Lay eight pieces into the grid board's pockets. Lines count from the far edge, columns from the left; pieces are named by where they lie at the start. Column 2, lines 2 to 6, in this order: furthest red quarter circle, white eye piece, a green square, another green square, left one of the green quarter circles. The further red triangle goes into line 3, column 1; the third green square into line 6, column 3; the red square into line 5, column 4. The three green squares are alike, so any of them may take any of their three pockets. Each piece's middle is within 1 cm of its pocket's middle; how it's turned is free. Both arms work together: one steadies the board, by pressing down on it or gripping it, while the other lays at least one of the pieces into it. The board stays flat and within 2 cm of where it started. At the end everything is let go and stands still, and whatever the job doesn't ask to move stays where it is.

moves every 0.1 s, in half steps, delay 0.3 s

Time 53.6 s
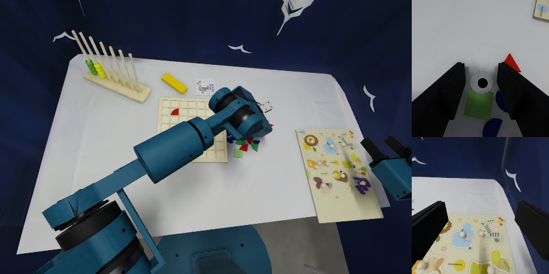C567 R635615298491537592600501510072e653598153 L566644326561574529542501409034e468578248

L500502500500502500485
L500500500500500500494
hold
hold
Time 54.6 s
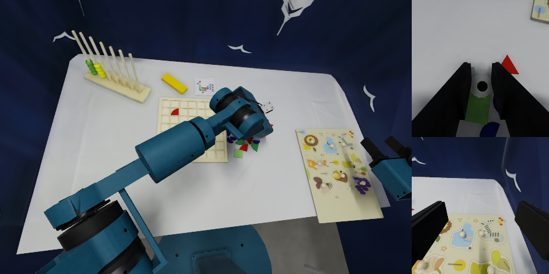C567 R635615298491537592600501510072e653598153 L566642326562573529542500409021e468577249

L500488500
hold
hold
hold
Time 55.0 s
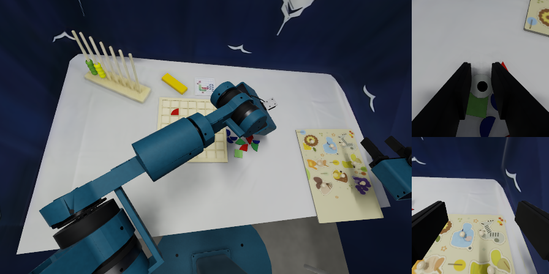C567 R635615298491537592600501510072e653598153 L567638326562573529542500409021e468577249

L494500499e494506497
L478496497499498496500e486520486
L456492497495496493500e473538473
L428496499495494493500e467548460
L397494503497492492500e458558447
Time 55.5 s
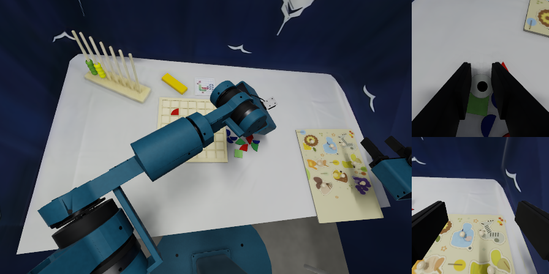C567 R635615298491537592600501510072e653598153 L565638326562573529542500409021e465580247

L364496506499488494500e453562438
L338504504500486498500e452560430
L321506500502482500500e454554428
L318512490501482504500e458548428
